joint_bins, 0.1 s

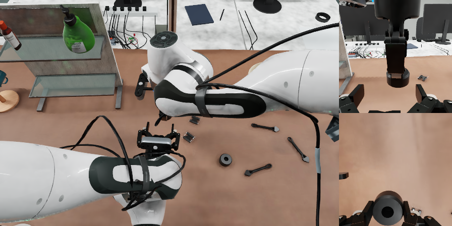R joints 36 33 18 -87 -12 119 -26, 449 22 188, 2 1 -100, 99 -11 2, 52. L joints -81 22 9 -129 101 115 -151, 395 38 194, 97 -6 -22, -7 -100 0, 87. Camera 14 2 887, 53 0 -85, 2 -100 1

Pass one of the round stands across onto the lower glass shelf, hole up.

128 128 128 127 127 129 129 34 129 128 128 128 129 128 127 245
